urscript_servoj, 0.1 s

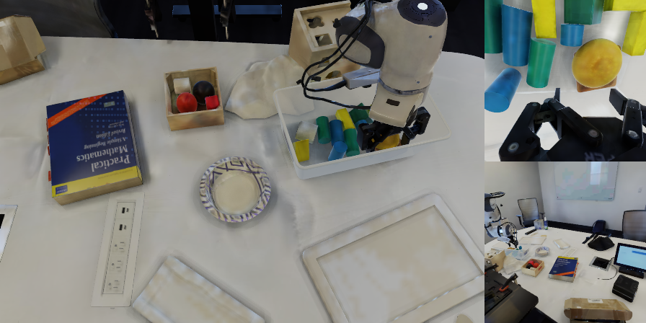R joints 33 71 5 -77 -9 161 28, 587 461 36, 16 15 -98, -25 96 11, 76. Camera 986 145 749, -46 -1 -89, -1 100 -1
servoj([0.5752, 1.2320, 0.0894, -1.3524, -0.1645, 2.8027, 0.4830])
rq_move(35)

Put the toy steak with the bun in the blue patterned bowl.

servoj([0.5618, 1.1915, 0.1237, -1.3960, -0.1915, 2.7771, 0.4004])
rq_move(33)
